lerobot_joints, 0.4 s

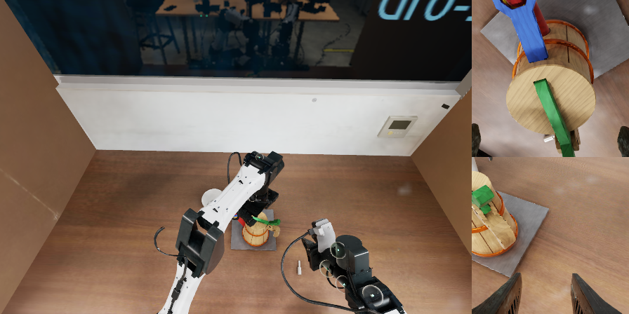R joints 17 41 24 -18 -4 -3, 259 -156 167, 77 31 -57, 37 -93 0, 33. L joints -35 127 125 -89 5 -86, 340 1 165, -6 -6 -100, 78 -63 -1, 92. Camera -45 70 889, 66 1 -75, 3 -100 1
{"right_j1.pos": 17.5, "right_j2.pos": 40.6, "right_j3.pos": 24.0, "right_j4.pos": -18.0, "right_j5.pos": -3.9, "right_j6.pos": -3.0, "right_grip.pos": 36, "left_j1.pos": -34.8, "left_j2.pos": 126.5, "left_j3.pos": 124.8, "left_j4.pos": -89.1, "left_j5.pos": 4.8, "left_j6.pos": -86.1, "left_grip.pos": 99}

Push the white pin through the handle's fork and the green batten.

{"right_j1.pos": 18.0, "right_j2.pos": 40.9, "right_j3.pos": 24.1, "right_j4.pos": -18.4, "right_j5.pos": -3.1, "right_j6.pos": -2.4, "right_grip.pos": 36, "left_j1.pos": -34.4, "left_j2.pos": 125.6, "left_j3.pos": 124.7, "left_j4.pos": -89.0, "left_j5.pos": 4.6, "left_j6.pos": -85.5, "left_grip.pos": 100}
